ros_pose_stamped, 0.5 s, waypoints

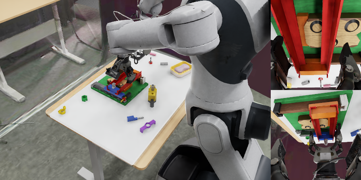R 436 -152 165, 5 37 -93, -99 15 1, 108. L 433 -7 75, 0 1 -100, 100 -4 0, 87. Camera -219 846 883, 43 -64 -64, -83 -56 0
right_pose: {position: {x: 0.4362, y: -0.1520, z: 0.1654}, orientation: {x: -0.638, y: 0.746, z: 0.128, w: 0.143}}
right_gripper: {position: 0.1078}
left_pose: {position: {x: 0.4326, y: -0.0073, z: 0.0747}, orientation: {x: -0.720, y: -0.694, z: -0.002, w: 0.002}}
left_gripper: {position: 0.0868}

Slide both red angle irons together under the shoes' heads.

right_pose: {position: {x: 0.4362, y: -0.1515, z: 0.1657}, orientation: {x: -0.638, y: 0.746, z: 0.128, w: 0.143}}
right_gripper: {position: 0.1084}
left_pose: {position: {x: 0.4564, y: -0.0082, z: 0.0763}, orientation: {x: -0.717, y: -0.697, z: -0.002, w: -0.002}}
left_gripper: {position: 0.0651}
